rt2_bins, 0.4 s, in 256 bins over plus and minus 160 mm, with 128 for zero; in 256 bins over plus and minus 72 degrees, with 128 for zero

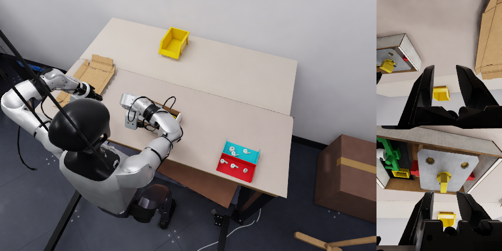R 311 33 101, 49 4 -87, -8 100 0, 33. L 270 224 135, 40 -11 -91, 24 97 -1, 31. Camera -145 -360 937, 46 19 -86, 38 -92 0

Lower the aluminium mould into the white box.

0 146 130 102 129 128 134 159 128 128 128 128 128 128 156
